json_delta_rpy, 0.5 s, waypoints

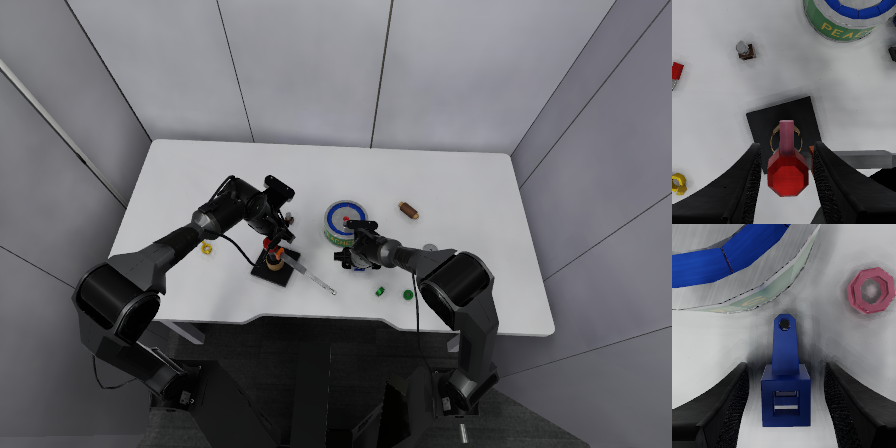R 318 -100 18, 26 0 -97, 0 -100 0, 50. L 325 116 169, 22 -10 -97, -55 -83 -4, 33. Camera -89 -22 936, 50 -1 -87, 2 -100 2

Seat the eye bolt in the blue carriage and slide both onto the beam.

{"right": {"position": {"x": -8.2, "y": -2.1, "z": 28.3}, "rotation": {"roll": -0.1, "pitch": -0.1, "yaw": 0.0}, "grip": 0.52}, "left": {"rotation": {"roll": 0.0, "pitch": -0.1, "yaw": 0.0}, "grip": 0.34}}
